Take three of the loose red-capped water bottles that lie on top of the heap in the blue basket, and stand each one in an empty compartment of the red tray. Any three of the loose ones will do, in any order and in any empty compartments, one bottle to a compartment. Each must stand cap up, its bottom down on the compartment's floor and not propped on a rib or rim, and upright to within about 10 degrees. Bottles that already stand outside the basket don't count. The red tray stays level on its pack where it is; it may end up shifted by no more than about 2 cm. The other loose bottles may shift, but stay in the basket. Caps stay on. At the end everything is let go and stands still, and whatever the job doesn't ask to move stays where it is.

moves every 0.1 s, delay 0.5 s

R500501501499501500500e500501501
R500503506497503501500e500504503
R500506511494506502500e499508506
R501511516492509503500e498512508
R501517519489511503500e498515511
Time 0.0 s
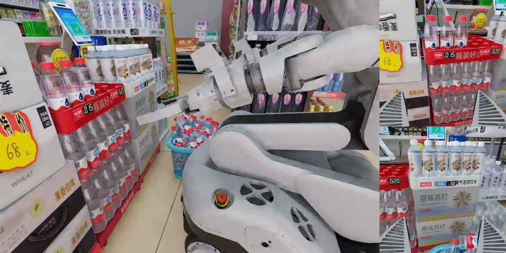C524 R524541492413538531533498594119e666491418 L479543370415540535538499593120e628488313

R502523520487513502500e497518514
R504531520486514500500e496520515
R506538516484514499500e494521516
R507543511482513498500e493521517
R508547505482512496500e493521518
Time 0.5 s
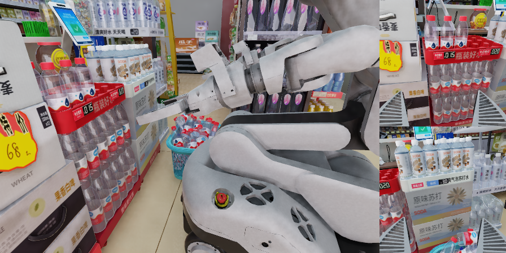C524 R525544497415539537543509590119e666494420 L479543370415540535538499593120e628488313

R510548501483511494500e492521519
R510548495483510493500e491520519
R510545490484508492500e491518518
R509540487486506492500e491517517
R508533486488504493500e492514515
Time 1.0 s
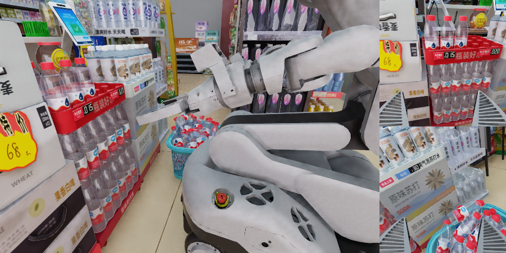C524 R528563504427552544564533569119e663503427 L479543370415540535538499593120e628488313

R507526487490503494500e493511512
R506519490492502495500e494509510
R503511494496500497500e496506506
R501504499e498503503
hold
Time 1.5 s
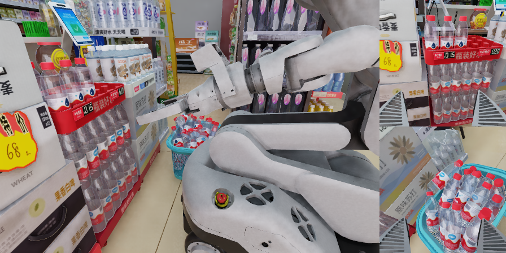C524 R534584501441571537578540548119e660511435 L479543370415540535538499593120e628488313

hold
hold
hold
R504505504503503501460
R509510507505506503460
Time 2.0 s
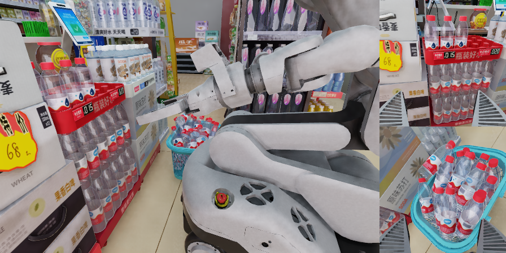C524 R536592497447579530582540541119e658514438 L479543370415540535538499593120e628488313

R515514508507510505460
R518517511508511505470
R520519512509512506480
R521519514511513507500
R521519512510513506500
R518517511509512506500
R512512510507509506500
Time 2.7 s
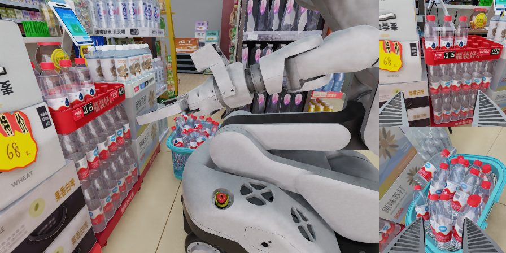C524 R539596500446573542583540537057e658511431 L479543370415540535538499593120e628488313

R510510509506508505500
R505504505504505502500
hold
R498498500
R499498500
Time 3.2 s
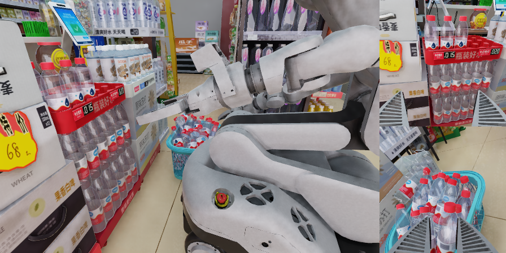C524 R548606505449558563586544528044e652510418 L479543370415540535538499593120e628488313

R499498500e502501503
hold
hold
hold
hold
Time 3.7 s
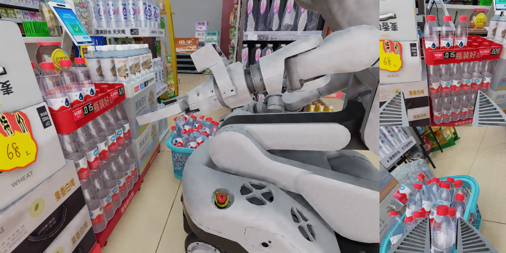C524 R550608507452554569586545525044e648511415 L479543370415540535538499593120e628488313

R494507509
R487514519
R483516524
R482515523
R484513520
R486511517
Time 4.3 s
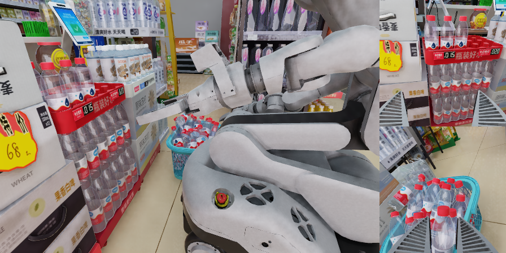C524 R550608508452554569586545525044e648512416 L479543370415540535538499593120e628488313

R489509512
R491507509
R495504505500499500460e499505508
R498501502500499500460e502502506
R500500501500500500471
